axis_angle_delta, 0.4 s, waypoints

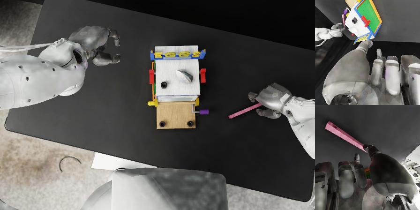R 478 -283 38, -2 2 -100, -79 -61 0, 28, tips -46 -77 197, -43 -112 198, -24 -78 96, -5 -82 91, 16 -87 80. L 488 231 268, 13 -39 -91, 93 37 -3, 28, tips -45 76 197, -44 112 196, -25 77 99, -5 79 94, 14 83 85. Camera 245 48 1012, 15 4 -99, 24 -97 0

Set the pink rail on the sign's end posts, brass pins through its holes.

right position: 1.1 -1.8 -2.8; rotation: -0.75 -0.41 -0.52 2.2; gripper: 3.0; index: 0.0 0.1 0.0; ring: 0.0 0.0 0.0
left position: 0.0 0.0 0.0; gripper: 3.0; thumb: 0.0 0.0 0.0; index: 0.0 -0.1 0.0
